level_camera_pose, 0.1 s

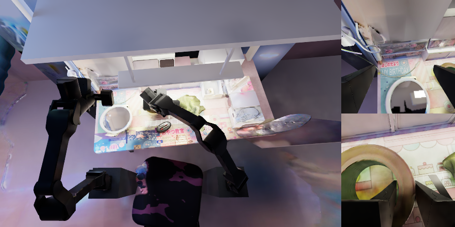R -40 864 414, 2 86 50, 100 1 -6, 20. L -308 632 362, 2 65 76, 100 1 -3, 86. Camera 902, 1 92 38, 100 -1 0
R490716354502586550600501494020 L423658341502565576600501497086

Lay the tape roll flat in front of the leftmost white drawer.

R489717354503588548600499495000
